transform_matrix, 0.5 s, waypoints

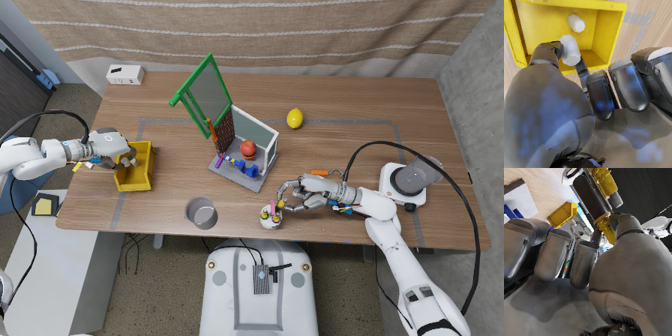R 368 -72 143, -46 82 -35, -85 -52 -10, 17, tips -51 -149 234, -50 -175 235, -26 -143 137, -5 -145 133, 14 -152 126. L 517 447 108, 9 26 -96, 86 -51 -5, 18, tips -56 156 215, -58 185 217, -29 154 120, -8 155 117, 11 162 110. Camera 146 2 863, 42 2 -91, 2 -100 -2
right matrix: 0.262 -0.850 -0.457 0.368 -0.257 -0.518 0.816 -0.072 -0.930 -0.096 -0.354 0.143; gripper: 0.017; thumb: -0.051 -0.149 0.234; index: -0.050 -0.175 0.235; middle: -0.026 -0.143 0.137; ring: -0.005 -0.145 0.133; little: 0.014 -0.152 0.126
left matrix: 0.503 0.859 0.094 0.517 0.821 -0.510 0.257 0.447 0.269 -0.052 -0.962 0.108; gripper: 0.018; thumb: -0.056 0.156 0.215; index: -0.058 0.185 0.217; middle: -0.029 0.154 0.120; ring: -0.008 0.155 0.117; little: 0.011 0.162 0.110

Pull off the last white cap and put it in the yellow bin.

right matrix: 0.261 -0.852 -0.454 0.369 -0.255 -0.515 0.819 -0.072 -0.931 -0.098 -0.352 0.144; gripper: 0.009; index: -0.050 -0.176 0.235; little: 0.014 -0.152 0.125
left matrix: 0.482 0.875 0.037 0.520 0.834 -0.471 0.288 0.459 0.270 -0.108 -0.957 0.094; gripper: 0.012
